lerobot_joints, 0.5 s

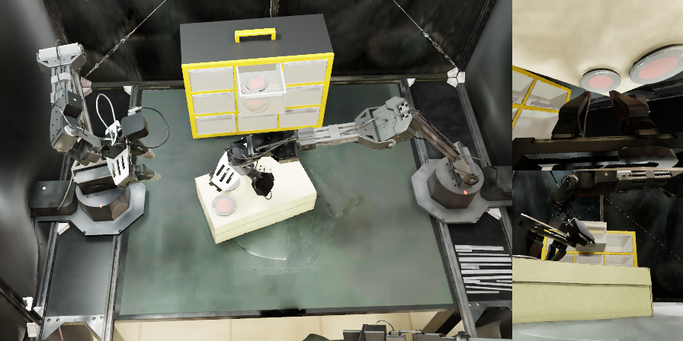R joints 4 43 -36 -19 60 -139, 22 168 103, 25 41 -88, -85 52 0, 42. L joints -77 -51 42 47 97 -83, -58 303 268, 15 -69 -71, 97 23 -1, 61. Camera -747 101 1264, 56 -3 -83, -4 -100 0
{"right_j1.pos": 4.0, "right_j2.pos": 42.9, "right_j3.pos": -36.4, "right_j4.pos": -19.4, "right_j5.pos": 60.4, "right_j6.pos": -138.9, "right_grip.pos": 70, "left_j1.pos": -76.7, "left_j2.pos": -51.2, "left_j3.pos": 42.5, "left_j4.pos": 46.8, "left_j5.pos": 96.8, "left_j6.pos": -83.4, "left_grip.pos": 100}

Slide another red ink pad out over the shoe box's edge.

{"right_j1.pos": 5.0, "right_j2.pos": 38.5, "right_j3.pos": -32.7, "right_j4.pos": -9.0, "right_j5.pos": 75.3, "right_j6.pos": -134.3, "right_grip.pos": 70, "left_j1.pos": -76.7, "left_j2.pos": -51.2, "left_j3.pos": 42.5, "left_j4.pos": 46.8, "left_j5.pos": 96.8, "left_j6.pos": -83.4, "left_grip.pos": 100}
